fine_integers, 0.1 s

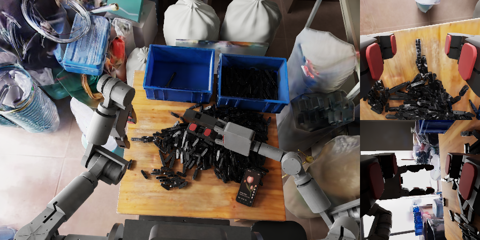R 537 6 171, 38 91 -17, -7 -15 -99, 106. L 503 288 72, 1 0 -100, 99 -16 1, 106. Camera 41 17 1291, 41 3 -91, 6 -100 0
53727,640,17057,-17100,3541,-2883,10600,50265,28844,7162,23895,20242,160,10600

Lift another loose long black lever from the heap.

53729,641,17052,-17100,3543,-2882,10574,49877,29015,4875,23186,21167,-15,10568
